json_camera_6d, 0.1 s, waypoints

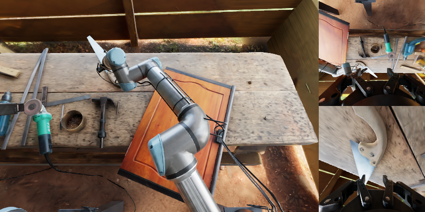R -320 -240 939, -46 -10 88, -71 63 -30, 62. L -421 4 435, 2 -6 100, -100 2 2, 88. Camera 814, 0 -44 -90
{"right": {"position": [-0.320, -0.240, 0.939], "rotation": [0.528, 0.769, 0.360, -0.713, 0.632, -0.304], "gripper": 0.062}, "left": {"position": [-0.421, 0.004, 0.435], "rotation": [0.018, 0.998, 0.058, -1.000, 0.017, 0.016], "gripper": 0.088}}

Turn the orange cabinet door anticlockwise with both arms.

{"right": {"position": [-0.319, -0.239, 0.940], "rotation": [0.526, 0.770, 0.361, -0.714, 0.630, -0.304], "gripper": 0.062}, "left": {"position": [-0.421, 0.004, 0.435], "rotation": [0.018, 0.998, 0.058, -1.000, 0.017, 0.016], "gripper": 0.088}}
